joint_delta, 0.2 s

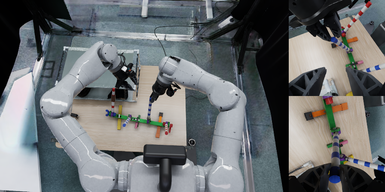R joints 13 -80 -41 -69 -87 -48 -49, 409 37 219, -31 31 -90, -84 35 41, 16. L joints -15 -48 26 -74 -47 -5 -77, 445 133 304, -22 -49 -85, -91 42 -1, 31. Camera -23 53 1304, 38 2 -92, 5 -100 0

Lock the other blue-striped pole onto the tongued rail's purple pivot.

R486469467565494512437485 L500500500500500500500501
